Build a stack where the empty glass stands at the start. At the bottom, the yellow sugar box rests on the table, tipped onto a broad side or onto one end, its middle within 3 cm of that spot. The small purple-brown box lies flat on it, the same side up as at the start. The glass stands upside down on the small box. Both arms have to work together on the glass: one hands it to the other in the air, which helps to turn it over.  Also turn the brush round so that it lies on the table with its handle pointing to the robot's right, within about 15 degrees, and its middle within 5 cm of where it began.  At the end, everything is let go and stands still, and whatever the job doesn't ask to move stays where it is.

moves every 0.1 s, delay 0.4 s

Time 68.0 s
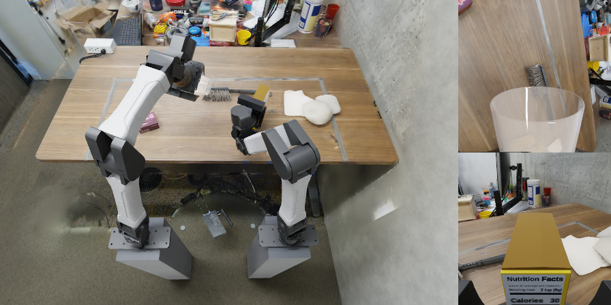C559 R532689415541513590590505458039 L477652407502577564527438574068

R499506499497499498490
R499507499497499499490
R499507499497499499490
R499507499497499499490
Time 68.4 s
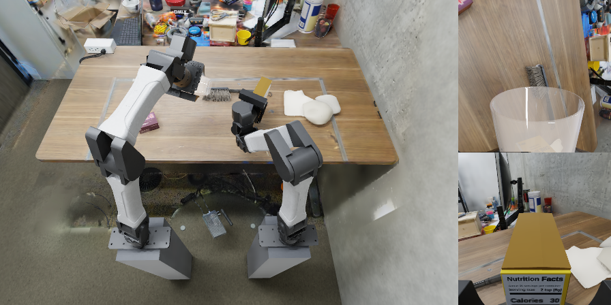C559 R532683416541509591590511458039 L477652407502577564527438574068

R499506499
R499506499
R499505500
R499503500
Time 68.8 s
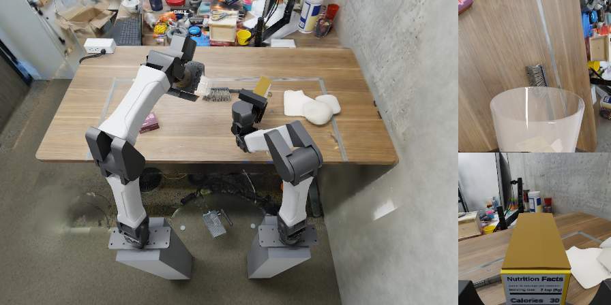C559 R532683416541509591590510458039 L477652407502577564527439574068

R499502500
hold
hold
hold
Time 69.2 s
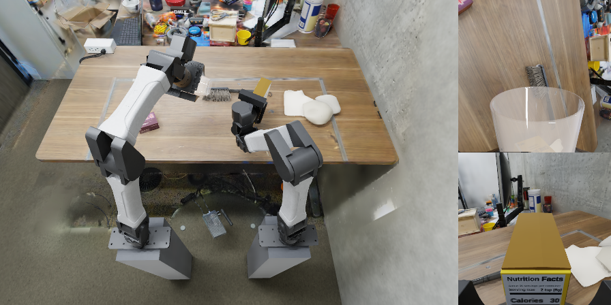C559 R532684416541510591590509458039 L477652407502577564527439574068

R500509500499500499490
R499517500497500498490
R499525499495500498490
R498532499493500497490
R498532498493500497490
R498530498494500497490
R498525498495500497490
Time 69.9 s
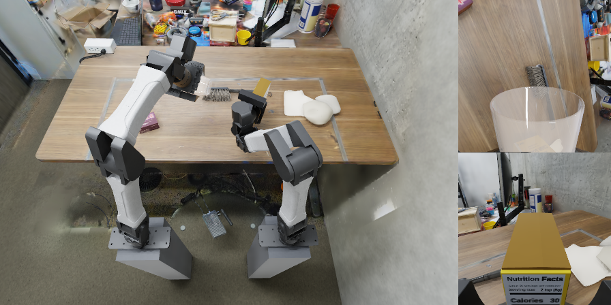C559 R531685416541511591591507459039 L477652407502577564527439574068

R499522498496500498490
R499517498497500498490
R499514499
R499512499
